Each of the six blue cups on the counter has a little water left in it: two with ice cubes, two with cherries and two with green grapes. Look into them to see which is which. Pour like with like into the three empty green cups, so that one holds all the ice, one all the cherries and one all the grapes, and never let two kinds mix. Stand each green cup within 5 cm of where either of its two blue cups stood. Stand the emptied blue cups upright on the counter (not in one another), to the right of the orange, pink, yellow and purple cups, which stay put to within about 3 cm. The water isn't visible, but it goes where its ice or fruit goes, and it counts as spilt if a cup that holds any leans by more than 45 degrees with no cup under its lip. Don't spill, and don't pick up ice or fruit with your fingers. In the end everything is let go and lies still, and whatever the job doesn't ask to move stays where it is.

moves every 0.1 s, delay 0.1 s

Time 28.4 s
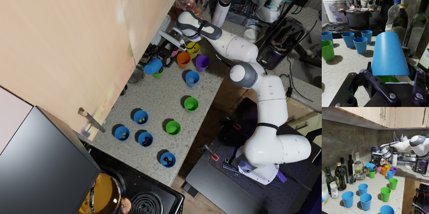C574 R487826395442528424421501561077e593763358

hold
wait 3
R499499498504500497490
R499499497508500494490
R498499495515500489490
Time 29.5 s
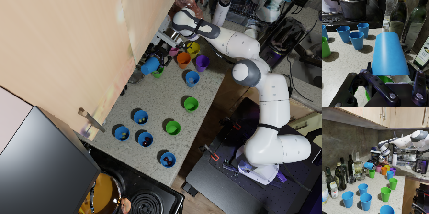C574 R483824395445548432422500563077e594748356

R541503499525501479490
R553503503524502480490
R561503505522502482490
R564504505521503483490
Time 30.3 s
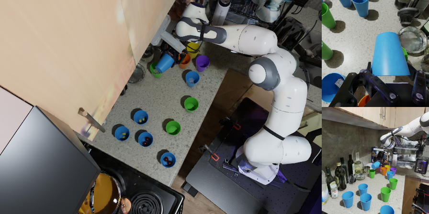C574 R509824402463584459427501568077e602717345

R555496506520501484490
R554493507519501485490
R554491508518501485490
R553490508518501485490
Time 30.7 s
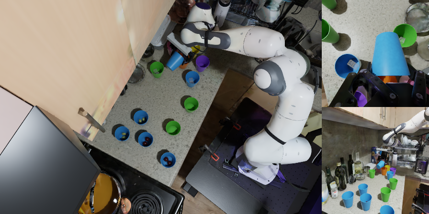C574 R524823407475593474430501571077e603707338

R551489509517500485490
R550489509517500485490
R547489509517499486490
R547490509517499486490
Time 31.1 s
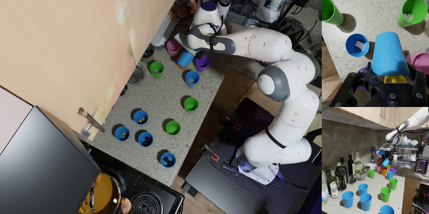C574 R539820412488598487433502574077e604700331

R546491509517499485490
R544491509517499485490
R543492509516499485490
R542493509516498485490
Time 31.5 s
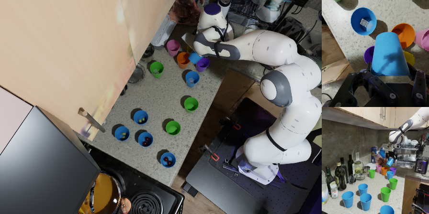C574 R554817417503600501436502577077e605696325

R541494509516498486490
R541495510515498486490
R540496509515498486490
R539496510514497486490
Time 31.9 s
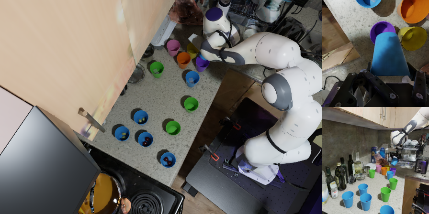C574 R569816422519597513440501580077e605694322

R537497510514497486490
R536497510513497486490
R535498511513496486490
R534498511513496486490
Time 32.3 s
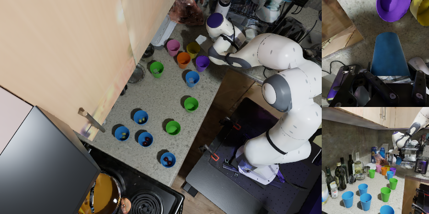C574 R584815427534591523443501582077e605693320

R534499511512496486490
R533500511511496486490
R532501512511496486490
R533503512510496486490
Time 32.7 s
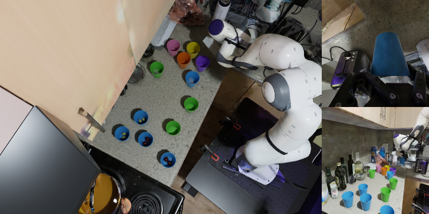C574 R599813431548582533445498584077e606693321

R532505512509496485490
R532507513508497485490
R532508514508497485490
R530509516507497486490
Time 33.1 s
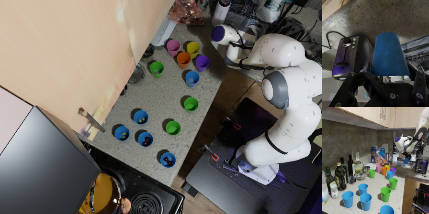C574 R613813435560570539448497585077e606694323

R524515516505496488490
R518520516503496490490
R506532514501495493490
R497541511500494496490
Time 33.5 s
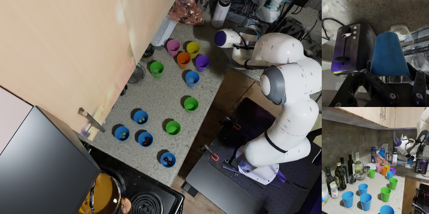C574 R625816437567562540450497587077e606697327

R490549509499493497490
R486550508499493498490
R484543508499493499490
R483538508499493499490
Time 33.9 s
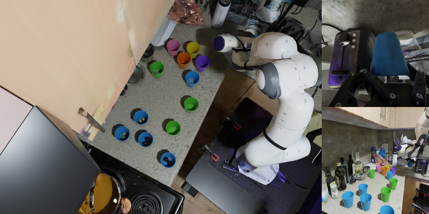C574 R626828438569561540451498587077e605703333

R484532508499492499490
R484528507498492499490
R484526506498492500490
R484523506498492500490
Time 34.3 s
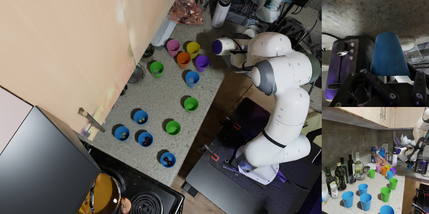C574 R626834438569560540451498587077e604707337

R484522505498492500490
R484521505498492500490
R484521504498493500490
R483521504498493500490
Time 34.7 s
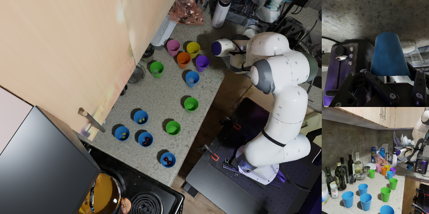C574 R626837439569560540451498587077e603709339

R483519504498492500490
R484516504498492500490
R484513504498492500490
R484511503498492501490
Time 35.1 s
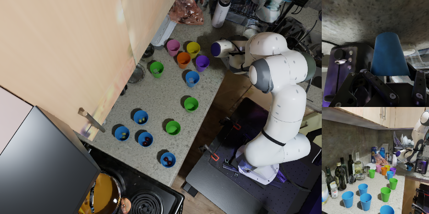C574 R626839439569559541451498587077e603710340

R484511503498492501490
R484511503497492501490
R486511501497494501490
R489508500498496501490
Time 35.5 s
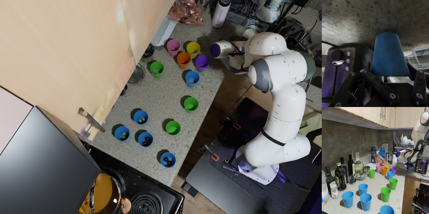C574 R624841439567560543447498585077e603711341

R493505501498497500490
R497501501
hold
R502499501
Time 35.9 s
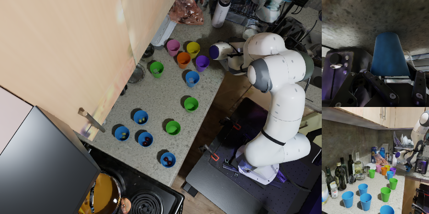C574 R622842439566560544445499584077e602711341

R502499500
R502499500
R502500499
R502500499
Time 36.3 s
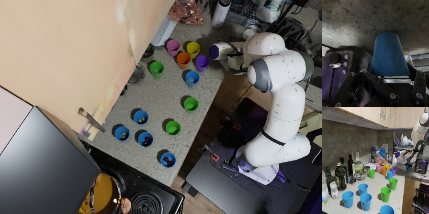C574 R622842440566560544445500583077e602711341

hold
hold
hold
hold
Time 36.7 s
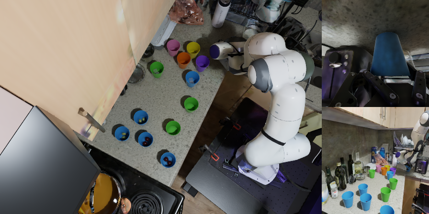C574 R622842440566561544445500583077e603711341

hold
R499499499500501501514
R499499499500501501510
R500499499500501501510
R500499499500501500505
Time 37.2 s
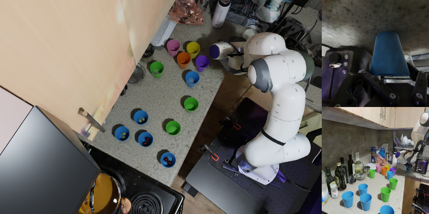C574 R622842440566561544445500583087e603711341

hold
hold
hold
hold
hold
